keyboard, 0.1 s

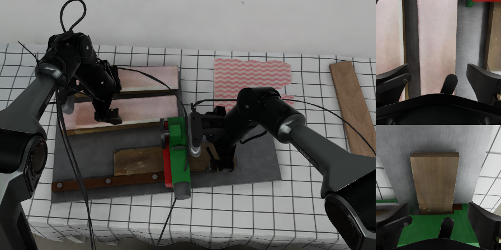R 29 793 315, -38 93 -4, 7 -1 -100, 86. L -191 782 432, 19 98 0, 8 -2 -100, 86. Camera 876, -2 90 43, 100 2 0

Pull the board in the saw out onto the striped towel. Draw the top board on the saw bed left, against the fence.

R> w1
